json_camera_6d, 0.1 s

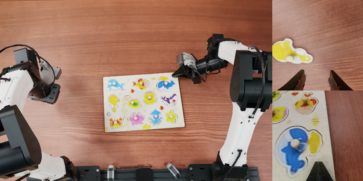R 155 -61 929, -82 25 51, -3 -91 40, 0. L -311 23 865, 0 27 96, 97 22 -6, 30. Camera 880, -1 -33 -94
{"right": {"position": [0.155, -0.061, 0.929], "rotation": [-0.564, -0.315, -0.763, -0.034, -0.915, 0.403], "gripper": 0.000}, "left": {"position": [-0.311, 0.023, 0.865], "rotation": [0.224, -0.938, 0.265, 0.975, 0.215, -0.061], "gripper": 0.030}}

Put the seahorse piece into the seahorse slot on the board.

{"right": {"position": [0.164, -0.041, 0.947], "rotation": [-0.642, -0.318, -0.698, -0.043, -0.894, 0.447], "gripper": 0.000}, "left": {"position": [-0.347, 0.001, 0.861], "rotation": [0.111, -0.970, 0.217, 0.993, 0.117, 0.016], "gripper": 0.029}}
